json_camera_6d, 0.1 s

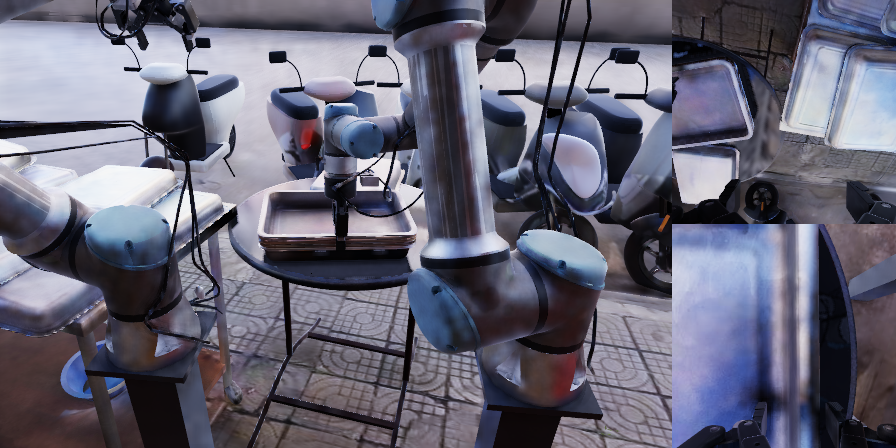R 9 43 1140, -1 94 34, 6 34 -94, 53. L -333 -348 938, 4 54 84, -99 -7 9, 88. Camera 661, 0 -88 -48
{"right": {"position": [0.009, 0.043, 1.140], "rotation": [0.998, -0.012, 0.062, 0.062, 0.339, -0.939], "gripper": 0.053}, "left": {"position": [-0.333, -0.348, 0.938], "rotation": [-0.107, 0.839, -0.533, -0.994, -0.069, 0.090], "gripper": 0.088}}

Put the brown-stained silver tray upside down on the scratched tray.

{"right": {"position": [0.009, 0.044, 1.141], "rotation": [0.998, -0.012, 0.062, 0.062, 0.330, -0.942], "gripper": 0.012}, "left": {"position": [-0.333, -0.348, 0.938], "rotation": [-0.107, 0.839, -0.533, -0.994, -0.069, 0.090], "gripper": 0.088}}
